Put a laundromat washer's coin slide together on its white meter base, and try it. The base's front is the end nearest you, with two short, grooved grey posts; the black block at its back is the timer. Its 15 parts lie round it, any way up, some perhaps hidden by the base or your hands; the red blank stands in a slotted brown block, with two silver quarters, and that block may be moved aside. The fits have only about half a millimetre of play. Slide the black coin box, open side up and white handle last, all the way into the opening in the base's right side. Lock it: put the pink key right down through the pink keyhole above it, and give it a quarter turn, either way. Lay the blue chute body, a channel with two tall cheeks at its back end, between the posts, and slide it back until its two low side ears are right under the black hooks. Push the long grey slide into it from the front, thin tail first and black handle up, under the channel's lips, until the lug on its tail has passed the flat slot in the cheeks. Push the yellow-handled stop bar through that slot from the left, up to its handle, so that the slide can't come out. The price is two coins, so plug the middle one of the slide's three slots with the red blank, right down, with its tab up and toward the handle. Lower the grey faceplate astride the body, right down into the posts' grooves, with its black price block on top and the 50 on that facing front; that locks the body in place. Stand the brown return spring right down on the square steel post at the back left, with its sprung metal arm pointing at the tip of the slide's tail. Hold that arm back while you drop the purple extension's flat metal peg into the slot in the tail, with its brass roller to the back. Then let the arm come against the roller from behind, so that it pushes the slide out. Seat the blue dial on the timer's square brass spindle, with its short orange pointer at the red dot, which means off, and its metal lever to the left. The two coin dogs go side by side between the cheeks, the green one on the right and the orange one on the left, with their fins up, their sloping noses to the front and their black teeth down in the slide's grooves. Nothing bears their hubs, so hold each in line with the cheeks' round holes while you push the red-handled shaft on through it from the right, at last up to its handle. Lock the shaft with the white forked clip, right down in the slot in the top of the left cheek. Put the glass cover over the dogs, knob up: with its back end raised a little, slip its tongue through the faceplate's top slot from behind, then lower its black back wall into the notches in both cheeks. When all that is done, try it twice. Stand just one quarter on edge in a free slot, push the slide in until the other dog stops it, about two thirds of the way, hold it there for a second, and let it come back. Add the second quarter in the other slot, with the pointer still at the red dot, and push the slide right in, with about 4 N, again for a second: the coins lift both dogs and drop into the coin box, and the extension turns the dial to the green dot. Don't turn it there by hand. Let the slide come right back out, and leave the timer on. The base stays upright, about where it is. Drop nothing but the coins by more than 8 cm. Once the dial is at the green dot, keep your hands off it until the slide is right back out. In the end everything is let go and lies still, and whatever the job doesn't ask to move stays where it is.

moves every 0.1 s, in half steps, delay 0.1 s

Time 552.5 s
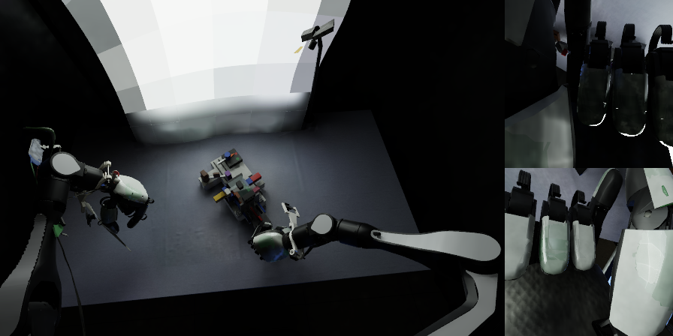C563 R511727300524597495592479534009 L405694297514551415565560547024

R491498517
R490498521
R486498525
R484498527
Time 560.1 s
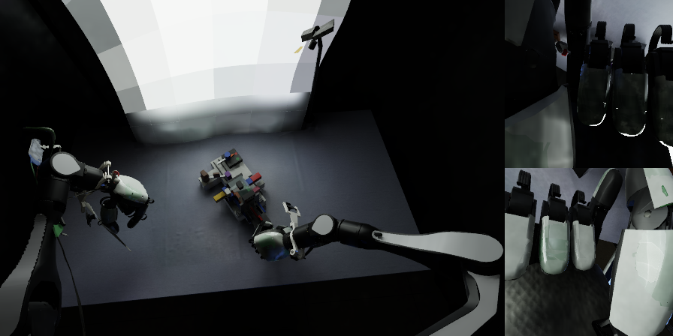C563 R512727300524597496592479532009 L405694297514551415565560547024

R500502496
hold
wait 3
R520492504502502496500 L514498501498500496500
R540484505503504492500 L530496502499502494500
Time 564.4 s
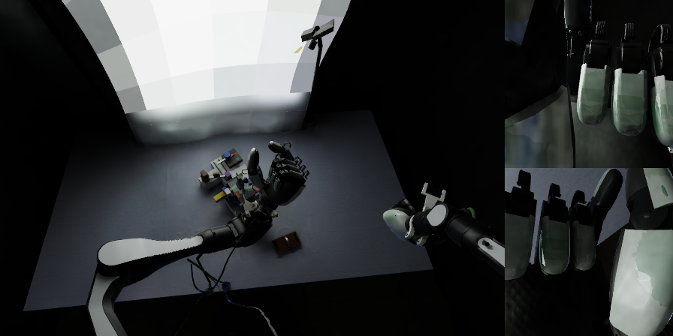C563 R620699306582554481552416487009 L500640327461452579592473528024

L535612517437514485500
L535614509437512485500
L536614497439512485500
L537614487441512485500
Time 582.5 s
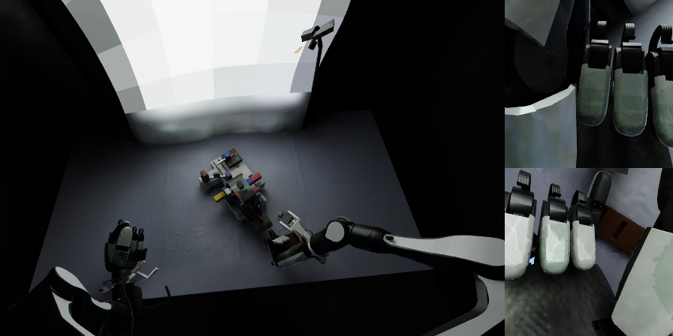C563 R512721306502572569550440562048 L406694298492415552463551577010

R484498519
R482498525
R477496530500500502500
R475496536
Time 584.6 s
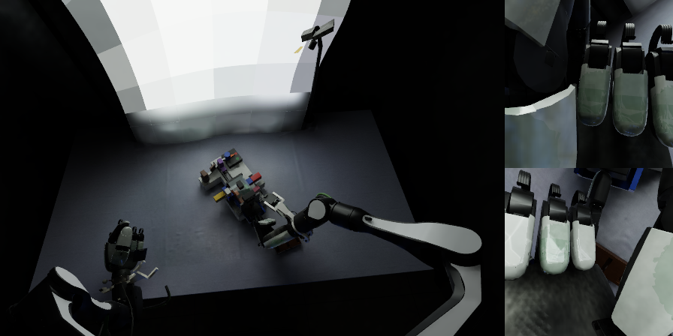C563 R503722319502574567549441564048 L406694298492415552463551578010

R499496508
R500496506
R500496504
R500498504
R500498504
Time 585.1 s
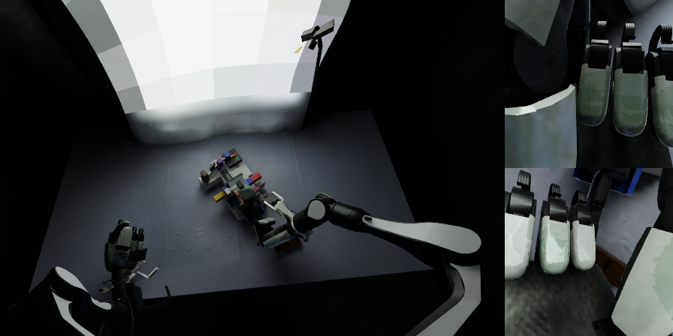C563 R503722319501573568549440564049 L406694298492415552463551578010

hold
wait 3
R500498504
R495498508
R493498511
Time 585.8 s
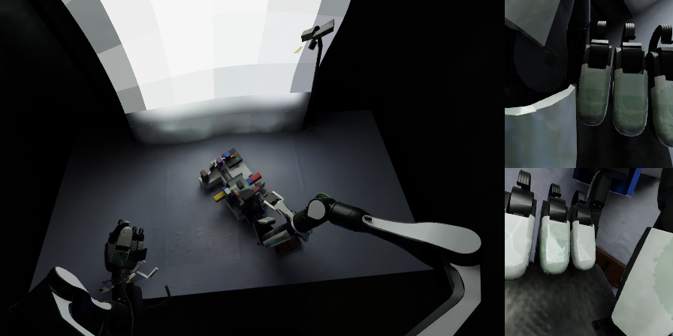C563 R502721320501573568550440563049 L406694298492415552463551578010

R491500513
R491500513
R493500509
R493502507
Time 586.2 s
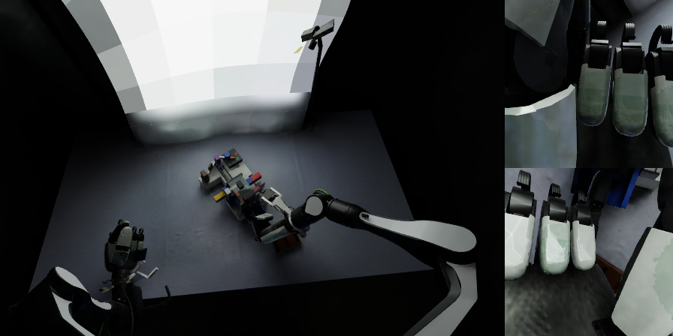C563 R501720323501573569550440562049 L406694298492415552463551578010

R493504507
R491502509
R493502507
R493502507
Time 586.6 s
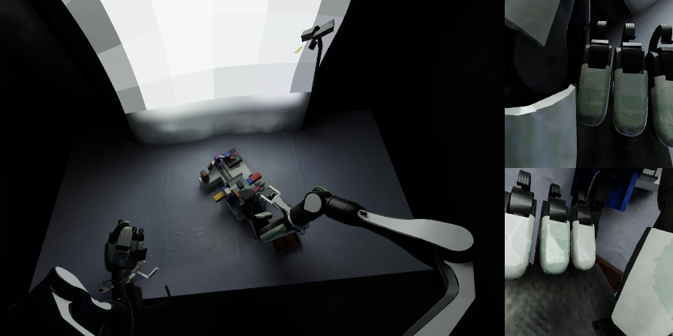C563 R500721324501574567549441564049 L406694298492415552463551578010

R496502506
R496502506
R498502506
R498502506
R498502506
R498502506
R498502506
R498502506
R498502506
R498502506
R496502506
R498502506
R498502506
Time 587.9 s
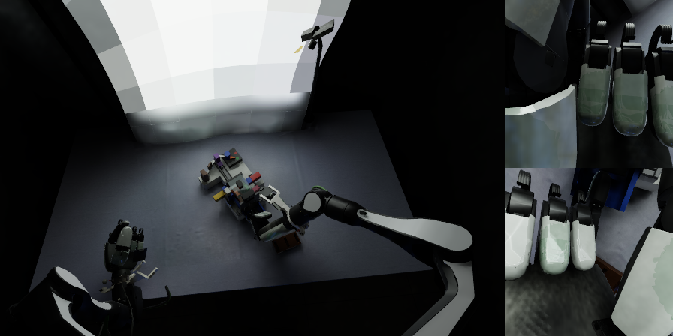C563 R500721324501574567549441564049 L406694298492415552463551578010

R498502506
R498502506
R498502506
R498502506
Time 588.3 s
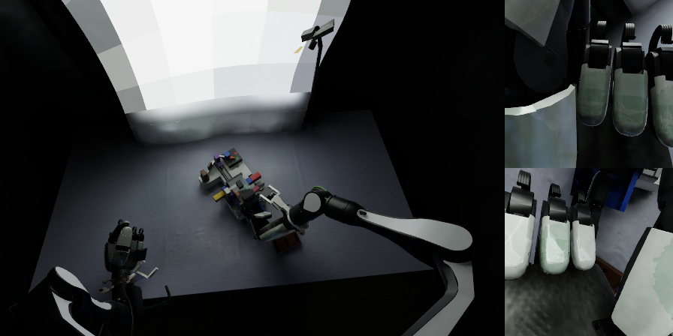C563 R500721324501574567549441564049 L406694298492415552463551578010

R498502506
R498502506
R498502506
R498502506
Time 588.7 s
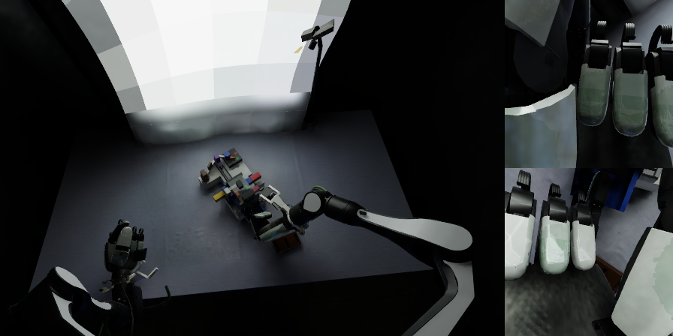C563 R500721324501574567549441564049 L406694298492415552463551578011

R498502506
R500504502
R504506498
R507508493
R507508485500502498500
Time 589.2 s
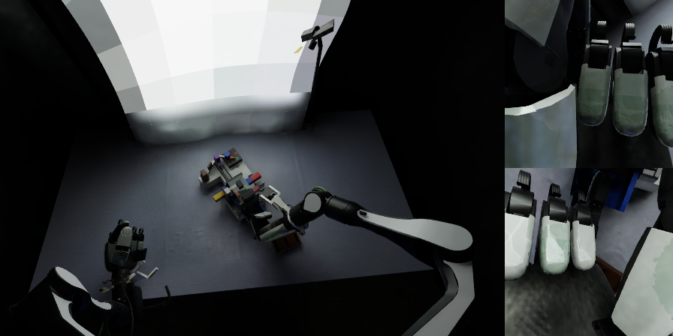C563 R500721324501573568550441563049 L406694298492415552463551578011

R514508475
R519508463
R526510456
R528512450492498497500
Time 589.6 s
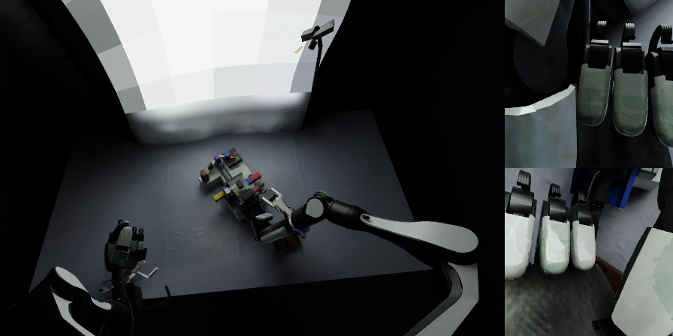C563 R502720322501571571552439560049 L406694298492415552463551578011

R528512450492498497500
R530514450492498495500
R530514450492498495500
R528512450492496495500
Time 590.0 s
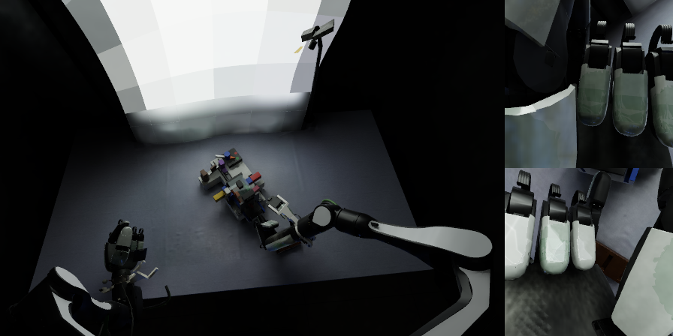C563 R505720316501571570552440560049 L406694298492415552463551578011

R528512450494496496500
R528512452494498496500
R526512456492498495500
R521512460492498495500
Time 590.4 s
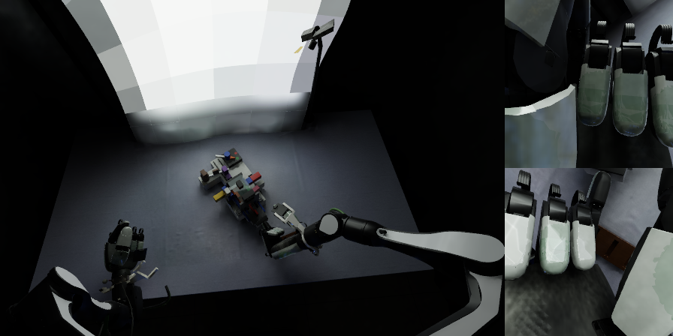C563 R509720311501571571552439560049 L406694298492415552463551578011

R522510458492498495500
R524510454492498497500
R526506448492496497500
R529502446492498495500
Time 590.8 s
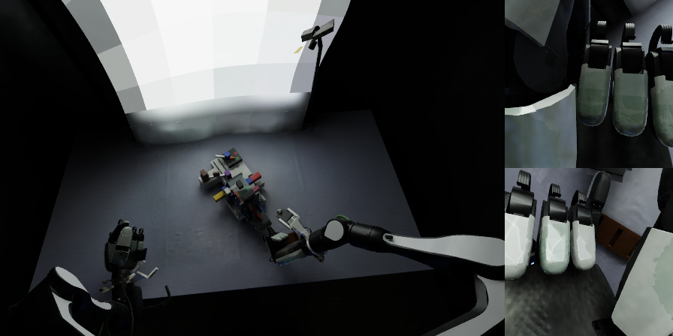C563 R513719307501570571552439559049 L406694298492415552463551578011

R535496439490498495500
R536492435490496497500
R535496439490496495500
R526502456490498495500
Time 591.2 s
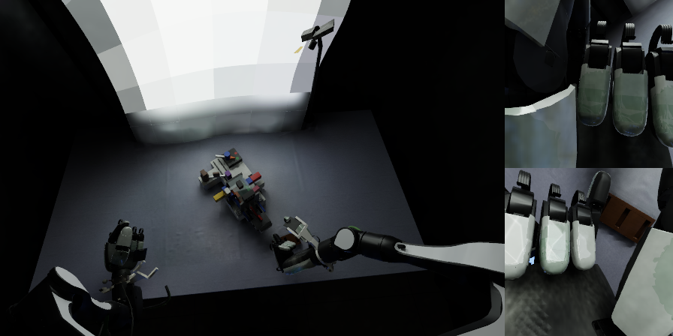C563 R518717299501570571552439560049 L406694298492415552463551578011

R519502459490498497506
R517500459492498497506
R518502457490496497505
R513504459490496497505
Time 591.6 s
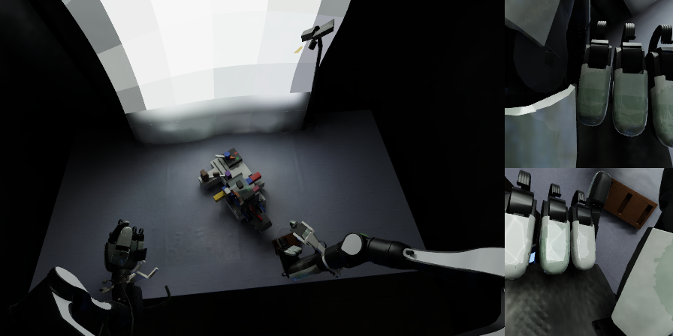C563 R521715296502570572552438559050 L406694298492415552463551578011

R513504463490498497505
R509504461490496499500
R511502463490496499500
R513504463490498497500
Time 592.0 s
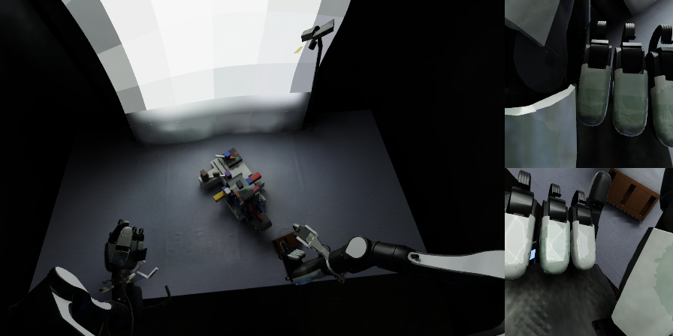C563 R522714294502570571552438559051 L406694298492415552463551578011

R507504466490498497500
R502506472490496499500
R500506476492496499500
R500508476492496499500
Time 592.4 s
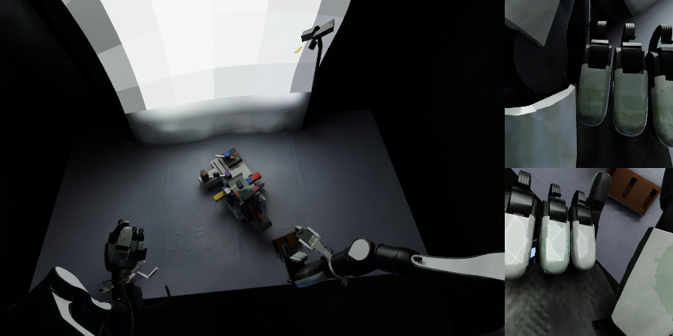C563 R523714293503570571551438559051 L406694298492415552463551578011

R500508476492496499500
R500508476490496499500
R498504482492498499500
R497502490
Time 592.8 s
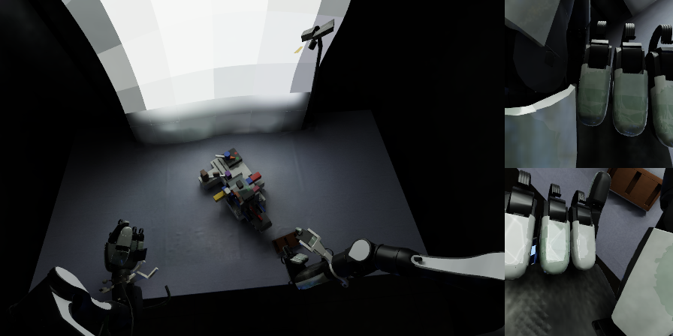C563 R524715291503572569551439561051 L406694298492415552463551578011

R499500494
hold
hold
hold
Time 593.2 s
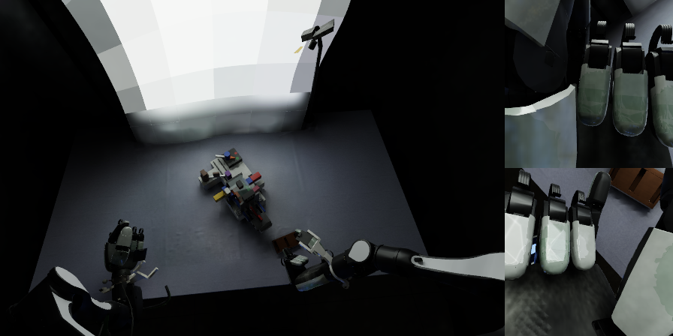C563 R523715290502573569550440562051 L406694298492415552463551578011

hold
hold
hold
hold
